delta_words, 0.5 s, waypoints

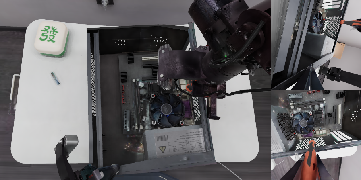R 139 473 151, -6 100 5, 8 -4 100, 23. L -38 526 -27, 73 55 40, 47 -83 28, 0. Camera 706, 1 96 27, 100 -1 0

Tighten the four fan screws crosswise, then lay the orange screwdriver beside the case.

R down 4 tipaway 0 close 23 L left 10 down 20 near 4 tipnear 2 tipleft 4
